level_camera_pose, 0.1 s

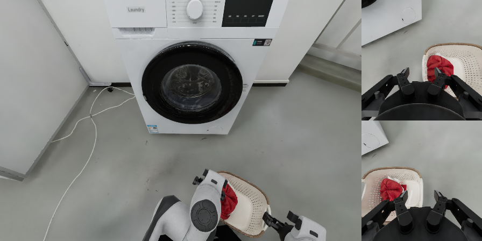R 384 726 29, 17 88 45, 88 7 -47, 70. L 124 723 169, 22 88 43, 87 3 -49, 70. Camera 961, -1 80 60, 100 1 0
R596681257517588545588507453070 L531681292522588543587503451070

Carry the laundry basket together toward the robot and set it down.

R596682256518588543588506452070 L531681290524588541587500450071
